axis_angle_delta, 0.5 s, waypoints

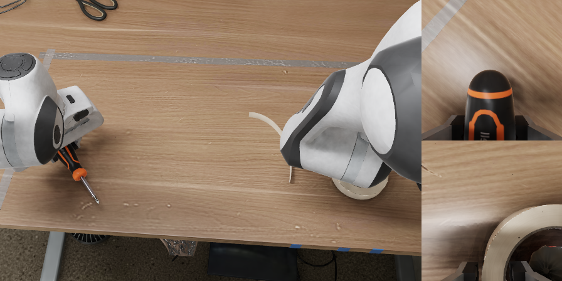R 431 -235 24, 1 0 -100, -9 -100 0, 27. L 426 353 55, 1 1 -100, 64 -77 0, 38. Camera -7 19 869, 50 2 -86, 5 -100 0

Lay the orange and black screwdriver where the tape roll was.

right position: -0.1 0.1 6.0; rotation: -0.21 0.84 -0.50 0.5; gripper: 2.7
left position: -1.2 -2.7 3.7; rotation: -0.02 0.04 1.00 22.3; gripper: 0.0
